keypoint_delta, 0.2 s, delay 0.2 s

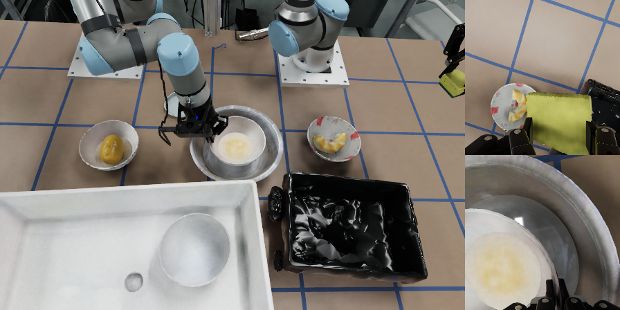R -20 715 467, 21 98 -1, -98 21 7, 8. L 485 432 439, 0 100 0, 35 0 -93, 48. Camera 798, 5 86 50, 100 -6 0

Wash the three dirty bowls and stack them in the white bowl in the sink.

R501465499492501499507498498 L500500500486500538515500462
